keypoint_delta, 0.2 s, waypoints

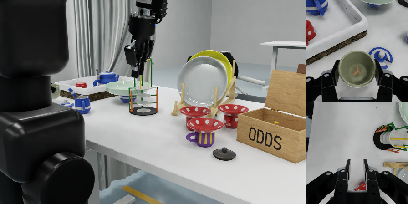R -45 138 860, -12 97 19, 44 -12 89, 28. L -387 243 1128, 78 58 25, 30 0 -95, 59. Camera 304, 0 26 97, 100 0 0

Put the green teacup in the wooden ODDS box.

R484474496529503510504495507 L536479478485505529515503452
